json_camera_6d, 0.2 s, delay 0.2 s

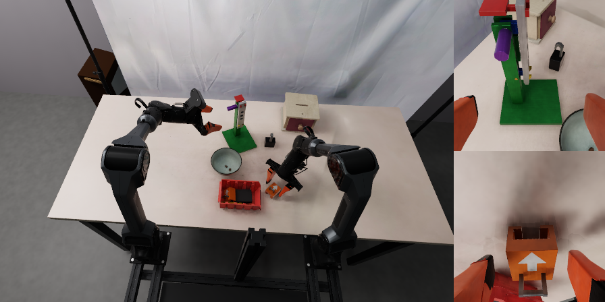R 194 140 994, -33 73 59, 68 62 -39, 63. L -52 -124 948, 79 1 61, 38 78 -50, 90. Camera 943, 2 -54 -84
{"right": {"position": [0.194, 0.140, 0.994], "rotation": [0.656, -0.270, 0.705, 0.677, 0.624, -0.391], "gripper": 0.063}, "left": {"position": [-0.052, -0.124, 0.948], "rotation": [0.481, -0.630, -0.610, 0.380, 0.777, -0.502], "gripper": 0.090}}

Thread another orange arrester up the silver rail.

{"right": {"position": [0.189, 0.153, 1.005], "rotation": [0.656, -0.282, 0.700, 0.680, 0.623, -0.386], "gripper": 0.065}, "left": {"position": [-0.052, -0.124, 0.948], "rotation": [0.481, -0.629, -0.610, 0.380, 0.777, -0.502], "gripper": 0.090}}
